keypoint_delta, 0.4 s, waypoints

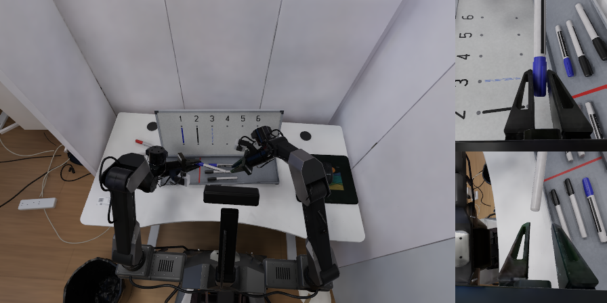R 48 902 456, -76 65 -8, 21 36 91, 24. L -101 919 484, 88 31 36, -12 88 -47, 15. Camera 1059, 2 86 51, 100 -3 0

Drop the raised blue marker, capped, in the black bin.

R488578516523528499500499516 L369482463462495569449524559
